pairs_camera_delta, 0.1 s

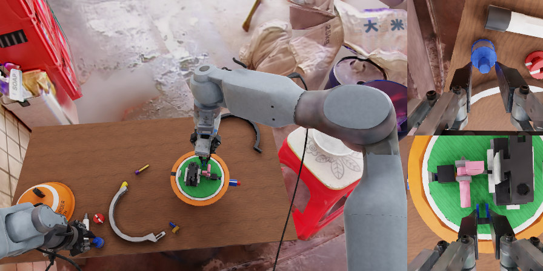R 2 86 897, -4 72 69, -99 -10 5, 13. L -333 322 833, 16 44 88, -39 -80 46, 24. Camera 1381, 0 -50 -87

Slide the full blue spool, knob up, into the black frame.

R: position x=+0 y=+0 z=+0 grip=-13 | L: position x=+0 y=-1 z=+0 rotation rx=+0.0 ry=-0.1 rz=+0.0 grip=-24
